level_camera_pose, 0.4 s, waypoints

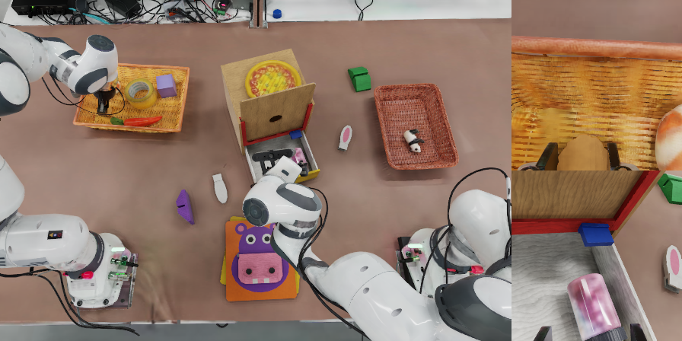R 112 927 370, 34 71 61, 91 -40 -4, 61. L -587 1005 635, -41 91 -6, -4 5 100, 39. Camera 1034, -1 94 35, 100 1 0
R528732342534571561591460496061 L353751409459591494496505600039

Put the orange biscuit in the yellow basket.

R532740350534571562591459496062 L354750408459591494496505600053
